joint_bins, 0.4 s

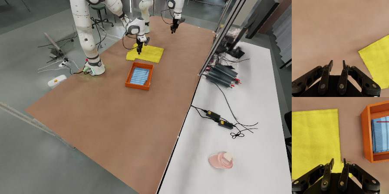R joints 52 8 3 -138 2 146 43, 278 -117 90, -1 0 -100, 19 -98 0, 40. L joints -4 -1 -15 -135 1 134 1, 480 382 174, 1 -1 -100, -32 -95 0, 40. Camera 873 -1142 877, -24 53 -81, 88 48 5

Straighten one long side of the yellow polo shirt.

128 128 128 128 128 128 128 117 128 128 128 128 128 128 128 116
